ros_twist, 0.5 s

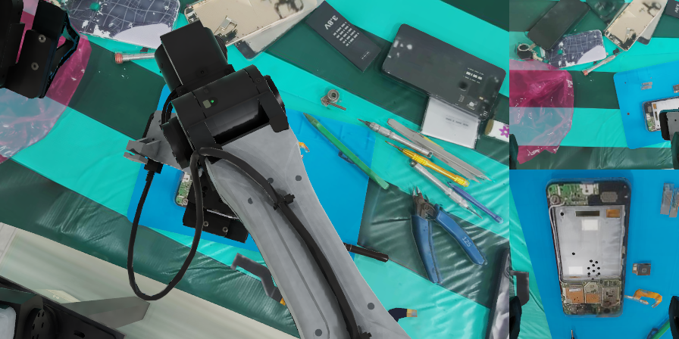R 260 74 91, 0 0 -100, 99 13 0, 98. L 273 275 302, 47 -1 -88, 0 -100 2, 98. Camera 154 13 750, 18 7 -98, 40 -91 1

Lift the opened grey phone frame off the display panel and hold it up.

right_twist: {linear: {x: 0.001, y: 0.001, z: -0.005}, angular: {x: 0.00, y: 0.00, z: 0.00}}
right_gripper: {position: 0.098}
left_twist: {linear: {x: 0.000, y: 0.000, z: 0.000}, angular: {x: 0.00, y: 0.00, z: 0.00}}
left_gripper: {position: 0.098}
